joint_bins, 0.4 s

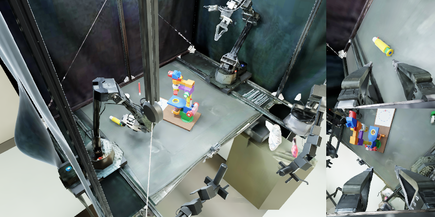R joints 9 -50 13 -8 91 67, -4 -294 400, 4 57 -82, 52 -71 -47, 45. L joints -21 11 51 52 74 -101, 92 264 63, 86 10 -51, -35 -62 -71, 44. Camera -682 661 1017, 54 -46 -71, -66 -75 0

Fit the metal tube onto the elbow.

128 128 128 128 128 128 190 130 144 121 129 136 66 191
